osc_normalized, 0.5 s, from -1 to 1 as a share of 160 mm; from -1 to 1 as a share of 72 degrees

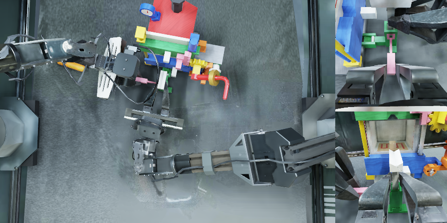R 123 19 83, 98 -21 0, -21 -98 0, 9. L 145 86 55, -13 -62 -77, -98 22 0, 11. Camera 2 -2 719, 8 1 -100, -1 -100 -1

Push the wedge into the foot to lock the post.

[0.000, 0.000, 0.000, 0.000, 0.000, 0.000, 1.00, -0.009, 0.001, -0.009, -0.002, 0.000, 0.000, 1.00]
